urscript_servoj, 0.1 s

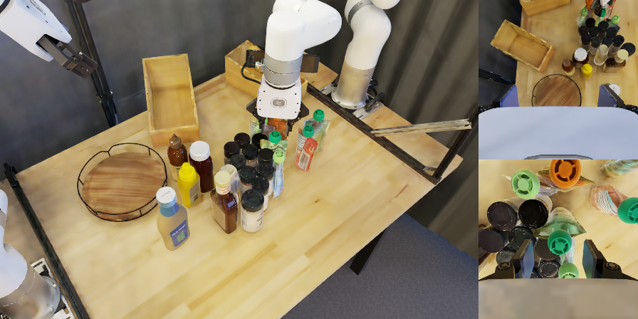R joints 148 8 -140 50 6 56 140, -64 -123 184, 0 1 -100, -71 -70 -1, 54. L joints -23 -53 9 61 24 85 -8, 54 241 510, 16 -50 -85, -98 -1 -18, 89. Camera -526 371 890, 49 -40 -78, -63 -77 0
servoj([2.5783, 0.1442, -2.4454, 0.8697, 0.0991, 0.9816, 2.4446]) # right
rq_move(99) # right
servoj([-0.4098, -0.9211, 0.1609, 1.0721, 0.4200, 1.4819, -0.1428]) # left
rq_move(0) # left

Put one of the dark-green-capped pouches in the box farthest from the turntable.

servoj([2.5780, 0.1045, -2.4357, 0.8306, 0.0740, 0.9166, 2.4636]) # right
